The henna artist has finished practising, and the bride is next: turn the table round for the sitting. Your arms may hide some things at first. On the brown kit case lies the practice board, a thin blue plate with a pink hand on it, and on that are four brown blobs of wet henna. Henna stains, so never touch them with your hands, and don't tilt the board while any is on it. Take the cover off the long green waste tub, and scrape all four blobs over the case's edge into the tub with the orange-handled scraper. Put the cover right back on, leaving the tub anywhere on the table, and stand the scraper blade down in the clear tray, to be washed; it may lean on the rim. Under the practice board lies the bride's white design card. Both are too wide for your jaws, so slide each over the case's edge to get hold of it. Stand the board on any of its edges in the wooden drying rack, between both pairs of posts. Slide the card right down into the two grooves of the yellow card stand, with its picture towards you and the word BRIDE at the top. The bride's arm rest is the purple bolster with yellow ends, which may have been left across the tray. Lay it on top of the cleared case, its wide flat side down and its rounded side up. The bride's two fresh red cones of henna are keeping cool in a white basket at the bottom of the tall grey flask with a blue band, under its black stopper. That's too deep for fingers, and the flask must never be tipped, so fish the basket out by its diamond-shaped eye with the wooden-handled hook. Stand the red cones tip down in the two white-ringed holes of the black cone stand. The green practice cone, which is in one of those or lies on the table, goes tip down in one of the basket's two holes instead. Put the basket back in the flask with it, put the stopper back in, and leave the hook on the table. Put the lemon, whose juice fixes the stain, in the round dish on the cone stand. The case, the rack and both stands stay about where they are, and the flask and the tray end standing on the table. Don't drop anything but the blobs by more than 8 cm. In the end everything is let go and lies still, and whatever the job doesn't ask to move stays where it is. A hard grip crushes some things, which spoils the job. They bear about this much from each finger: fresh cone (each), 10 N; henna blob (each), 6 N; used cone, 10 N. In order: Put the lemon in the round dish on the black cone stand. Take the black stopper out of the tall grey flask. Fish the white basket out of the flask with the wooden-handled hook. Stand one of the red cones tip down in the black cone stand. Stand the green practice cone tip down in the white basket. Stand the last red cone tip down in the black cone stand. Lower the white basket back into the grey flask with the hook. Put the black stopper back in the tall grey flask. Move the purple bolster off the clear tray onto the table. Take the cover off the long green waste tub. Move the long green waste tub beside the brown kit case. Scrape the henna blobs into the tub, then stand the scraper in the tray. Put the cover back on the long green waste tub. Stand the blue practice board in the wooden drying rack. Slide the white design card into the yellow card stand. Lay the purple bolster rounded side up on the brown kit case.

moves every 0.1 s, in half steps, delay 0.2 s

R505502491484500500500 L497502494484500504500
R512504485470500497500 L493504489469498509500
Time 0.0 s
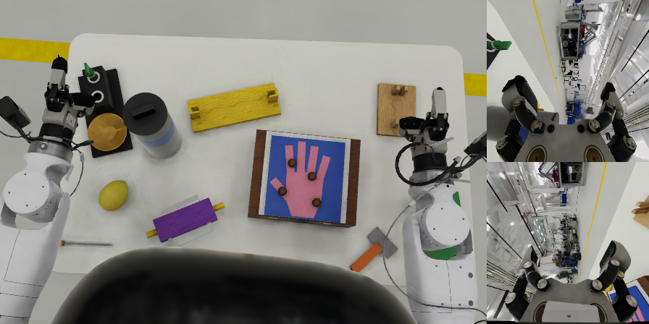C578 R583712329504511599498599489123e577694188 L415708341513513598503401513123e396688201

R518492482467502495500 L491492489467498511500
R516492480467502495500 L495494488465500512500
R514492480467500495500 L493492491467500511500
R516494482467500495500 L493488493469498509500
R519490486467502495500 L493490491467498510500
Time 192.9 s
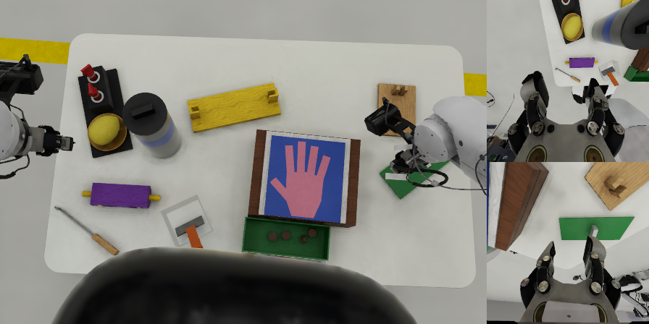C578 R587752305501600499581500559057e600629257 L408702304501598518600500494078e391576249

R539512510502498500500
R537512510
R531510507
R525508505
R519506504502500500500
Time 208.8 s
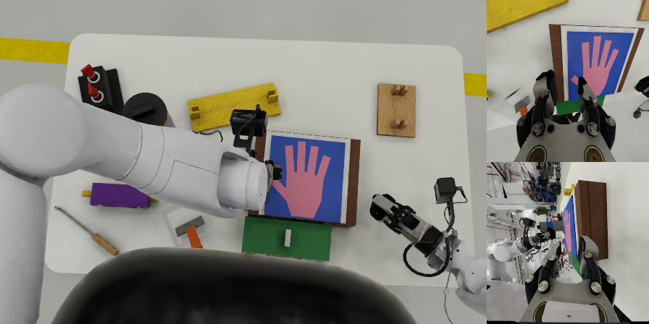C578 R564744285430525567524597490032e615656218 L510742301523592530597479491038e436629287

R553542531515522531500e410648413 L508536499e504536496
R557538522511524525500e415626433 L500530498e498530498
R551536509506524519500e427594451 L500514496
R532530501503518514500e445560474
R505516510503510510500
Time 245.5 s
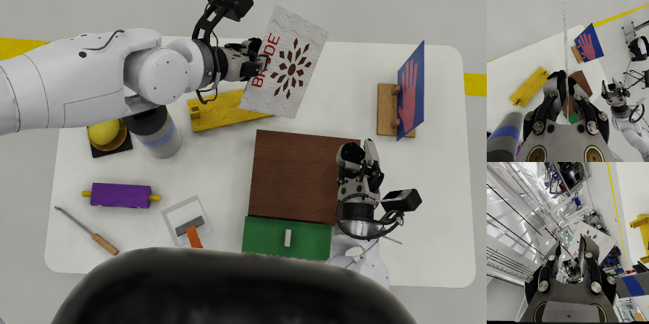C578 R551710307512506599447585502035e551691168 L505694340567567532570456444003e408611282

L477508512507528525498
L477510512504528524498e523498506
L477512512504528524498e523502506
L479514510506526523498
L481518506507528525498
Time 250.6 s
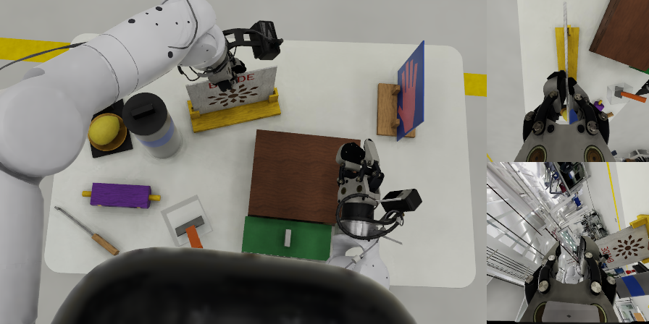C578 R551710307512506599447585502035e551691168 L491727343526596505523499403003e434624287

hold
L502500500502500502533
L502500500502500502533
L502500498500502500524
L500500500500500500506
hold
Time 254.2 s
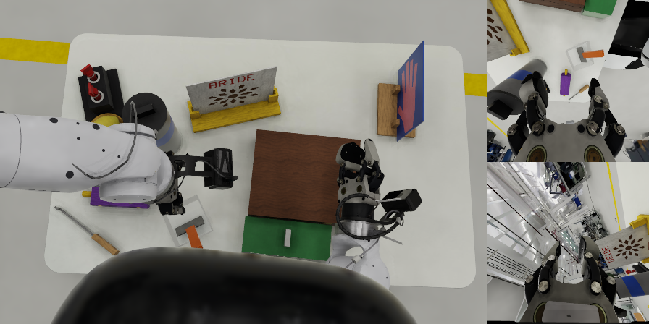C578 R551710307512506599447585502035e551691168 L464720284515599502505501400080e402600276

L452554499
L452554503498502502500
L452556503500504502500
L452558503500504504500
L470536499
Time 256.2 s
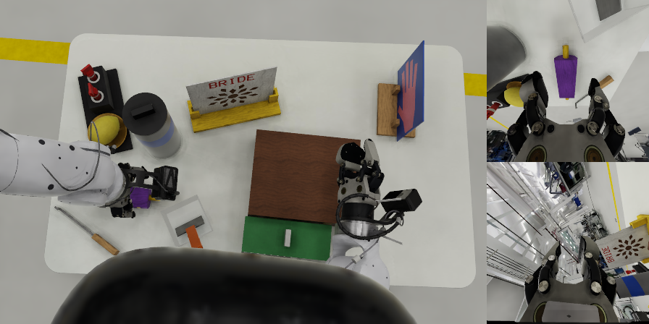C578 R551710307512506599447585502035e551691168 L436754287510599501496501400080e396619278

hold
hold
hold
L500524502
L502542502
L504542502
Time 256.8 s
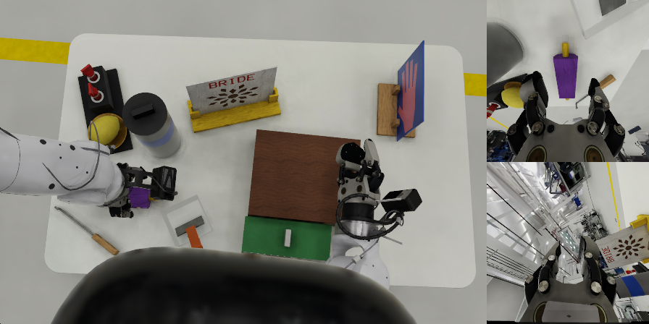C578 R551710307512506599447585502035e551691168 L435756287509600500495500400080e397622279

L504534502
L504528504
L504522502
L504518502
L502514502
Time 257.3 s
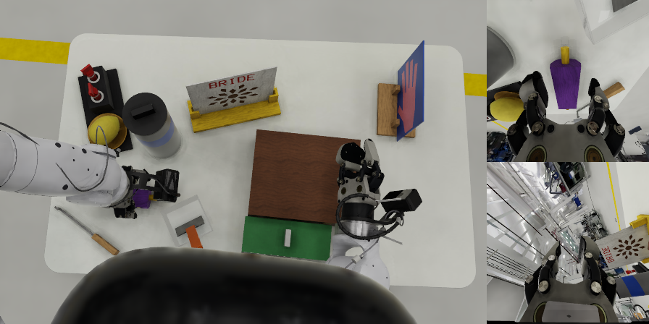C578 R551710307512506599447585502035e551691168 L435765287509600499495500400080e400629281

L504512502
L504514502
L504514502
L502510502
L504504502502500498460
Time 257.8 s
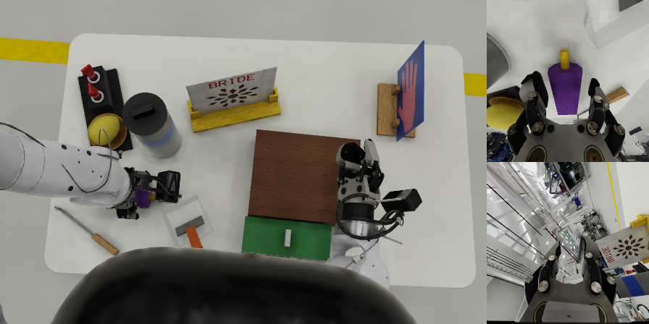C578 R551710307512506599447585502035e551691168 L435768287509600499495500400080e401631281

L504502504502500498460
L502500502500498498460
L502500500500498500460
L502500500500500500460
L502500500500500500460
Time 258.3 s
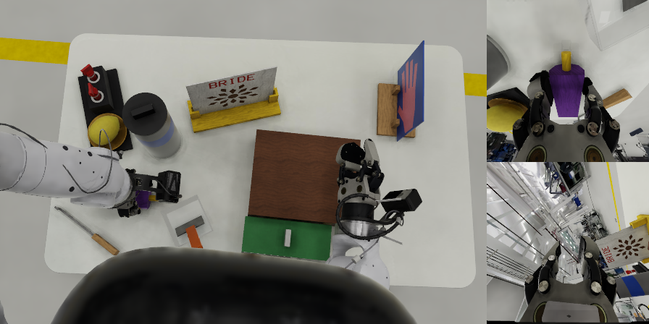C578 R551710307512506599447585502035e551691168 L435769287509600500495500400057e401631281

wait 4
L500470498
L500440496
L496436502
L500436502500498496490
L502430498497496492490
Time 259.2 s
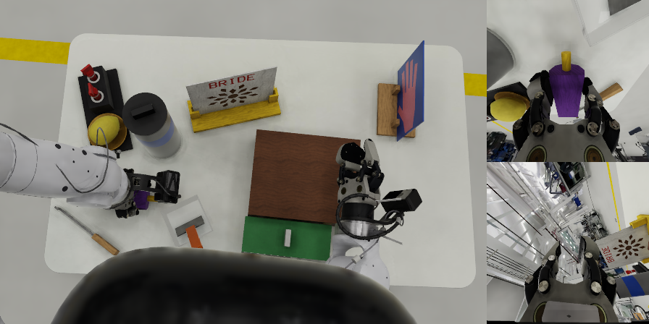C578 R551710307512506599447585502035e551691168 L435760287509600500495500400057e398626280

L502448500499496494490
R489498493507488491500 L514460499496492484490
R480496484514476482500 L525458491489488475490
R480504478516472478500 L527454493487484469490
R480504478516472478500 L532454495489482467490e445498457
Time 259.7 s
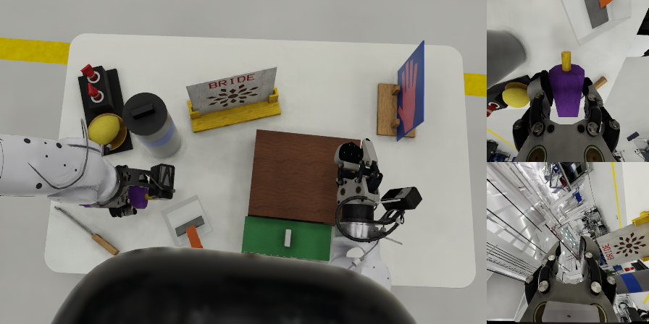C578 R549709306503499600452588503035e554691167 L439747285522597495500495400057e390617274

R482506480516472478500 L531456493489482469490e447504457
R482504480516472478500 L535454492489482467490
R482502480516472478500 L536454494489482467490
R480500482516470478500 L534456494489482467490
R480502482516470478500 L534456496489484467490
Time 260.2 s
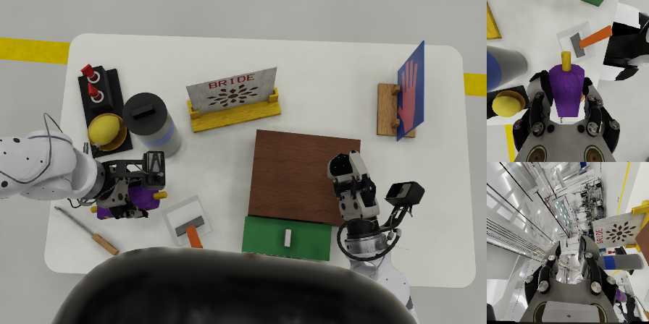C578 R543708300476485596468595507035e567689168 L447736282551586490512481402057e379617265

R482500482518472478500 L534458496487484467490
R482498482518472478500 L534460498487482467490
R480498484518472476500 L534460498489482467490
R478498484518472478500 L534462500489484467490
R476498482516470478500 L534462502487484467490
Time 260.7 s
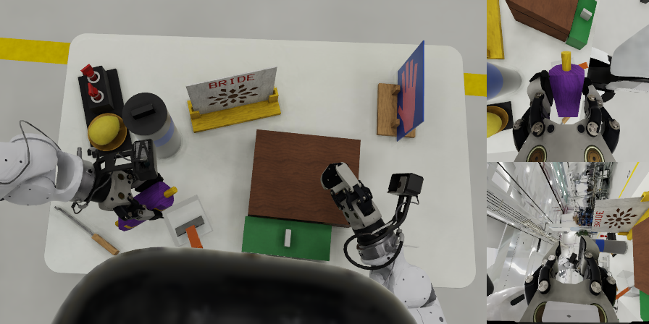C578 R537708295448478582485597516035e578688173 L457725280576565490517466408057e374620260

R476496480516470478500 L535464504487484467490
R476494482516472478500 L535464506487484467490e493530493
R474496483516472478512 L537466506487484469490e495532494
R474494481518470478512 L537466508487482467490
R474492483516470478520 L539466508487484467490
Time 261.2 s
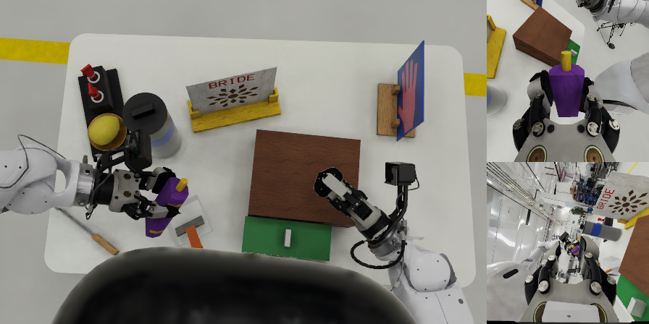C578 R530706289424479562497596529039e586687180 L467715281592538496517450415057e373627258

R474492483516470476515 L539468510487484467490
R472490481516470476521 L541468512487484467490
R472488483518470478515e513500533 L541470512487486467490
R472488483516470478521e510502533 L541470512487486467490
R472486485516472478515 L542470514487486467490
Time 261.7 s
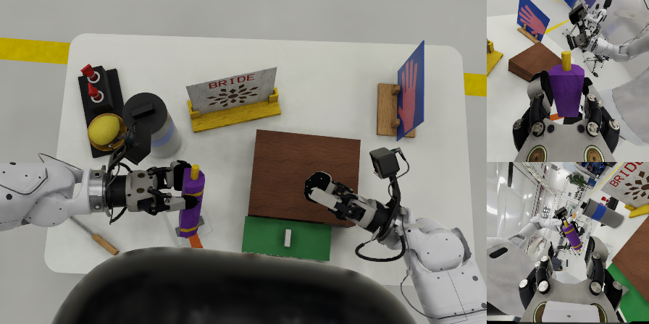C578 R523705283407490535507590543070e593685188 L477706284599508508511435425057e376635261

R470486483516470478508 L543470512485486467490
R470486481516470478500 L544468514487486467490
R483490490511482487500 L525482505492492481490
R485492492509484489500 L523486506492492485490
R483496488509482487500 L523480512492490479490
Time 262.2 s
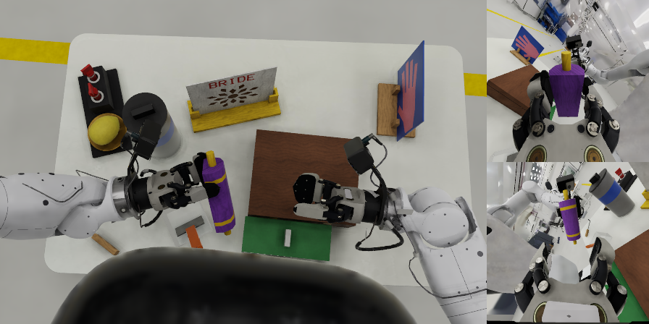C578 R516701279401504513510582556084e596685197 L487699287597484520502426433057e382645265

R483490490511482487500 L527478507492492479490
R489494495505490491500 L517490504495496488490
R496498500 L513490505497496490490
L511488507497494490490
L515488505495494490490
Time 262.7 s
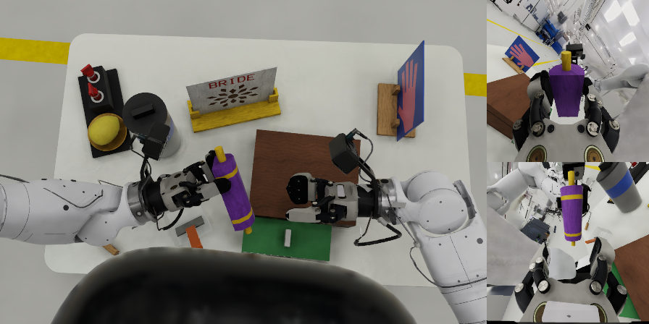C578 R513700277401512502510578561084e597685201 L491695289592472528496422437057e386651266

L513490505495496490490
L512488503497496488490
Re511492505 L511490505497496490490
Re511492505 L511492505497496492490
L507494505
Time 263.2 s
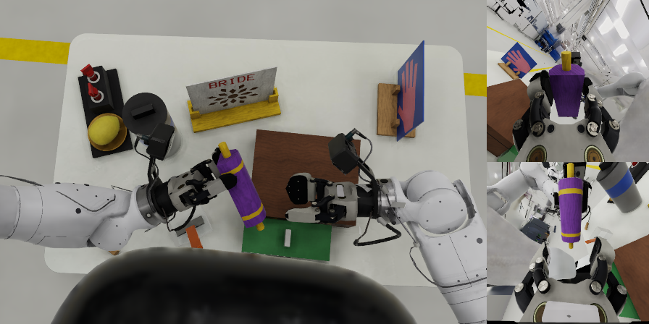C578 R513701277401512502511579561084e597684202 L494693290588465533491421440057e388654267

L502498502
hold
hold
hold
hold
R482504498500500504500
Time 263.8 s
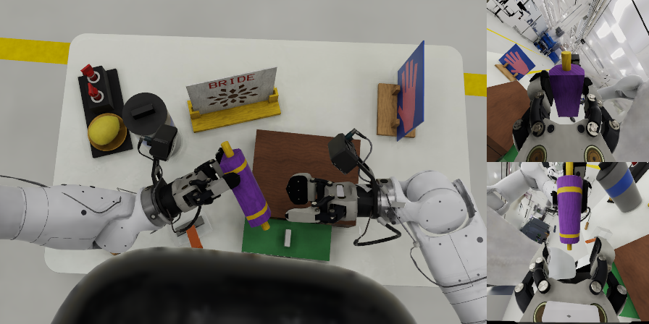C578 R513701277401512502511579561084e597684202 L495692291587464534490420440057e389655267

R461508494501500506500
R453508493501500506500
R457506494
R472502497
R477500496
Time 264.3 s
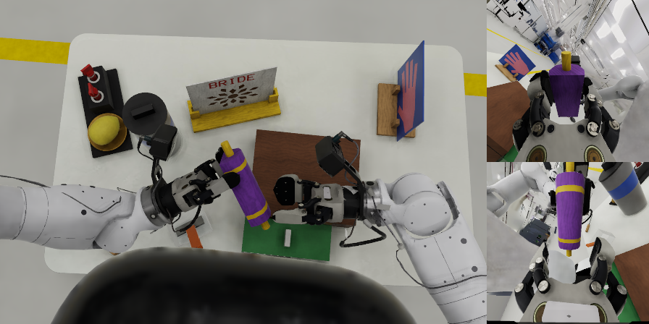C578 R506702277400509503509578562084e594687202 L495692291587464534490420440057e389655267

R478500500
R478500500
R480500500
R488500499
R488498499
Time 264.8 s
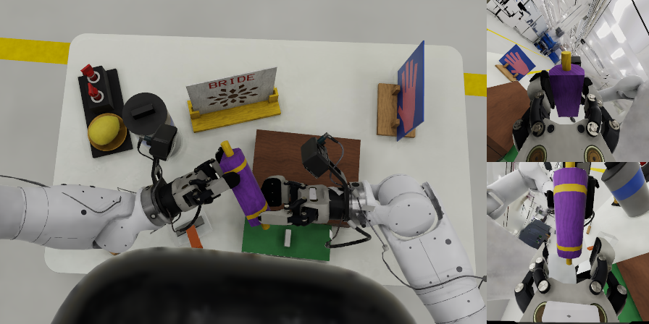C578 R501703277400509502508578561084e591689203 L495692291587464534490420440057e389655267

R486500499
R482498500
R488498499
R494498501500500502460
R498500500500500502460
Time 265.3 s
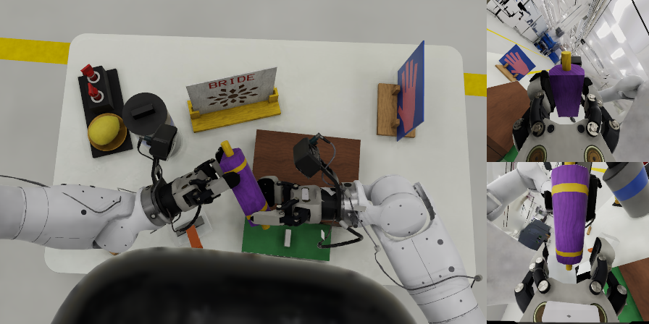C578 R498703276400509502508578561084e590690203 L495692291587464534490420440057e389655267

R498500500500500500460
R498498500500500500460
R498498500500500500460
R498500500500500500460
hold
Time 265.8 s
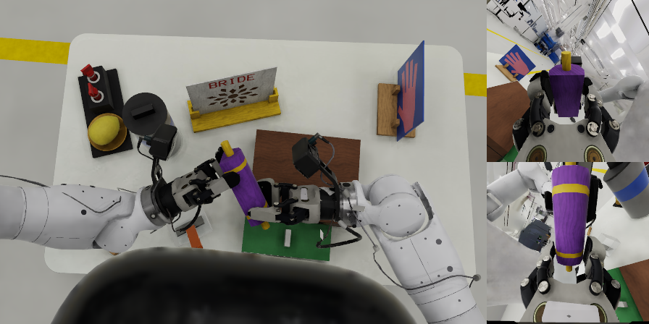C578 R498703276400508502508578562056e589690203 L495692291587464534491420440057e389655267

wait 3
L502500500500502500529
L502500500500502500529
L502500500500500500524
L500502498500500500507
hold
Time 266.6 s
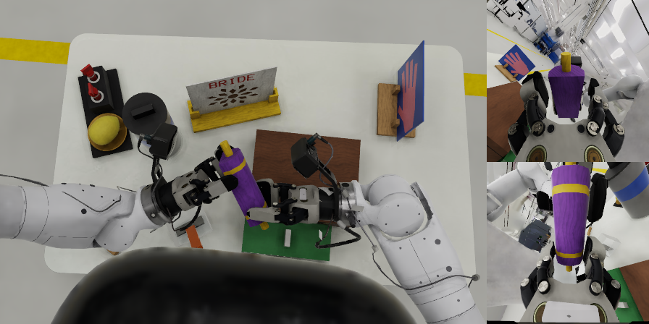C578 R497703276400508502508579561056e589691203 L495692291587464534490421440084e389655267

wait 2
L473510491
L448522479
L459522488
L460516486
L448510479
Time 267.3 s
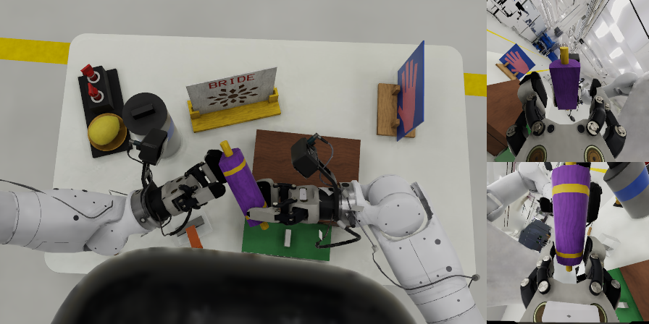C578 R498703276400508502508579561056e589690203 L489695288587464534490421440085e385655263

R517514506507496487490 L443490474e447482455
R534530515515490474490 L451462473e441468452
R528522515512494481490 L470466485
R526522515510494481490 L474462487
R532532513513490474490 L468448479
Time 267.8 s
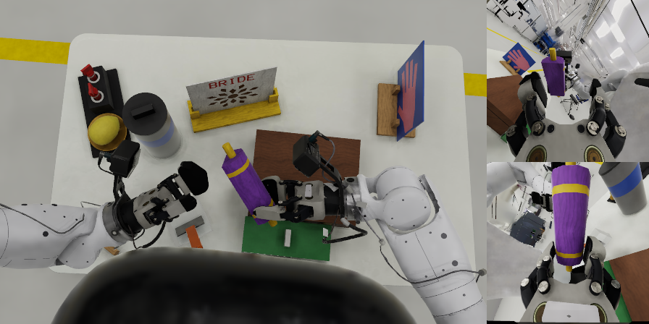C578 R502706278402519499514573567056e591689206 L478691283587464534490421440085e376651256

R528524513512494479490 L472458485
R530528515512494477490 L487482493
R536538516515490470490 L498496496
R542538522519488468490e528474535
R542538522519488468490e530470535
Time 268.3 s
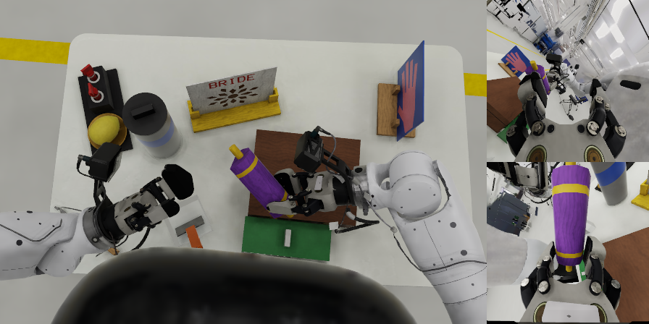C578 R510714282409541496523560577056e595686212 L473684280587464534490421440085e371645251

R546540519519488466490
R544540519519488466490
R542538520519488466490
R542536520517488468490e519474526
R542536520517488468490e523470526
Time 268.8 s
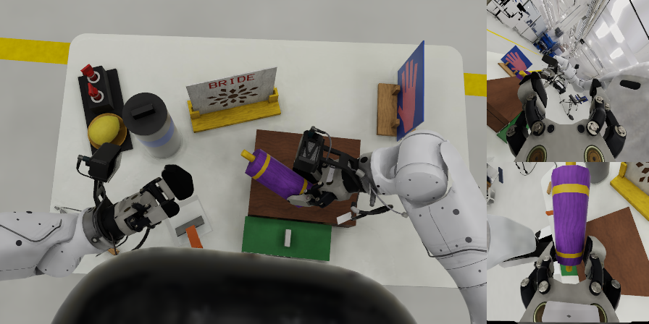C578 R521725287426567497529537588056e599681218 L473684280587464534490421440085e371645251

R546540519519488466490 Le505494510
R542538518519488466490 Le505494512
R540536518517488468490
R534534517515488472490e510484515
R528532513512490477490e512482515
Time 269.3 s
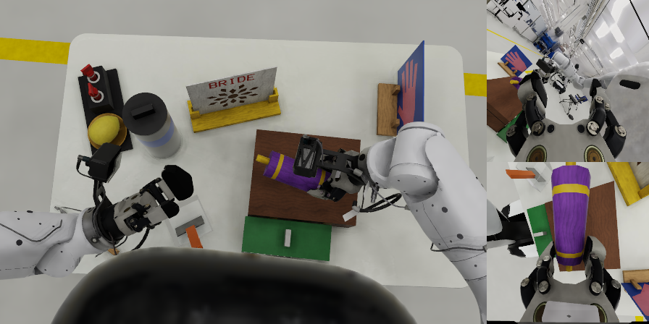C578 R533734293450586503527512596056e601678222 L473684280587464534490421440085e371644252

R527528509510494481490
R515526505505498489490
R506524497
R502524496500498498490e505494506
R502522498500498498460e505490508
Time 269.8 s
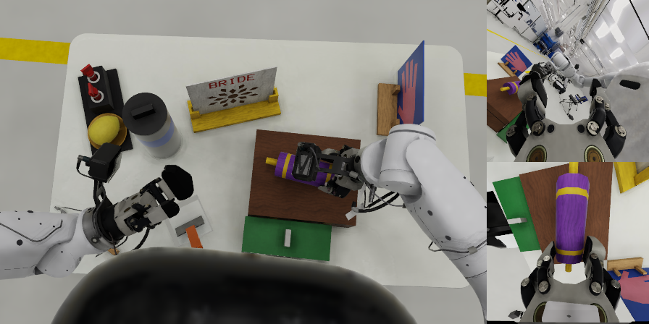C578 R537740296461592508523502597052e602676224 L473684280587464534490421440085e371644252

R508520499500500496467
R508518501502502496482
R500500500500500500500
R500500500500500500500
R504502504
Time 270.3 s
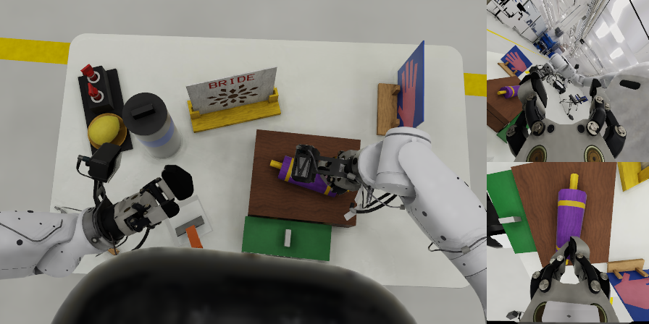C578 R537743295461592508522501598000e603675225 L473684280587464534490421440085e371644252

R504504502
hold
R502504500
R510468497500500498514
R518434496500500498508
R546426497502502500529
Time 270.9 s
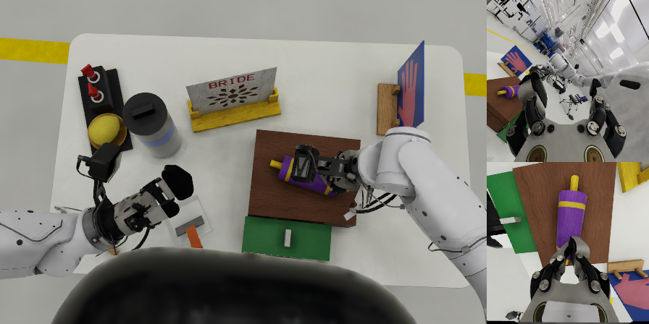C578 R538741295462592507522501598003e604673224 L473684280587464534490421440085e371644252

R569440489502502500524
R585450483502500496540
R582450479502500496530e549426465
R580450480500502498540e544422463
R584450479500502496531
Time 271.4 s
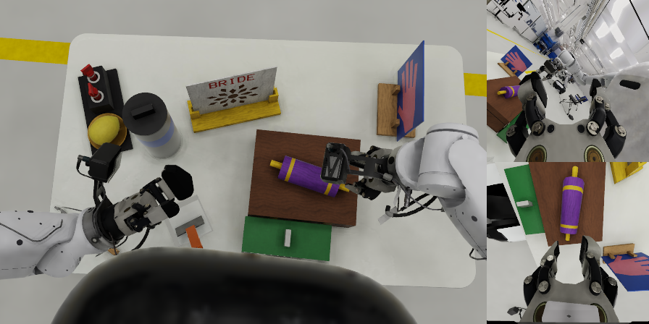C578 R552725292461592509522500598054e613662219 L473684280587464534490421440085e371644252

R553472488500502496518
R522490500502500498505
hold
hold
R502502498
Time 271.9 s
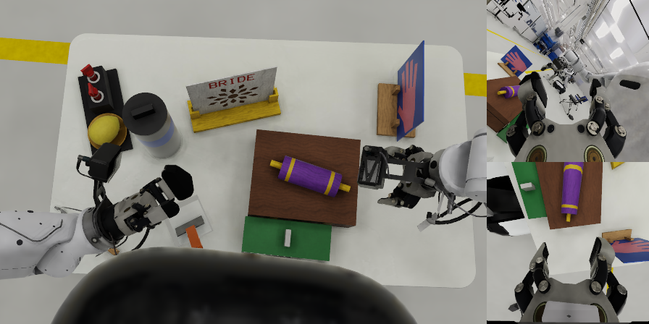C578 R562718289462592509522500598084e619651214 L473684280587464534490421440085e371644252

hold
hold
hold
hold
hold
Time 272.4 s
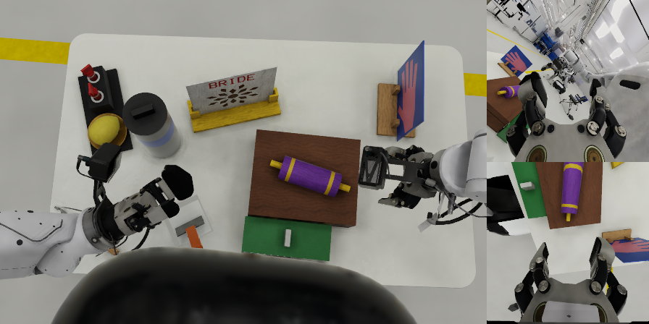C578 R562718289462592509522500598084e619651214 L473684280587464534490421440085e371644252

hold
hold
hold
hold
hold
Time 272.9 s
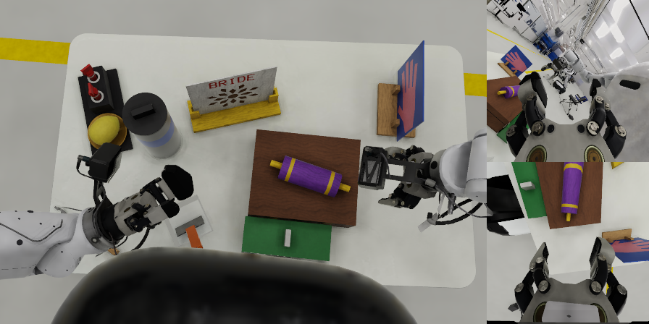C578 R562718289462592509522500598084e619651214 L473684280587464534490421440085e371644252

hold
hold
hold
hold
hold
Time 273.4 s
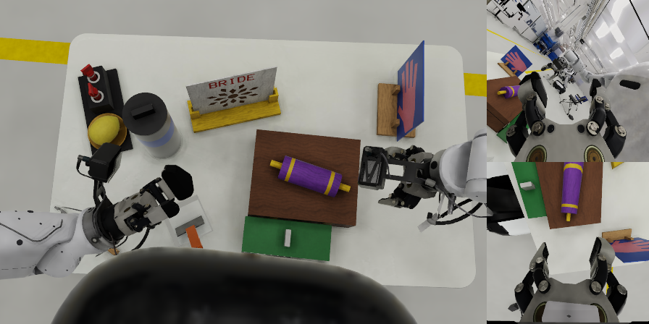C578 R562718289462592509522500598084e619651214 L473684280587464534490421440085e371644252

done
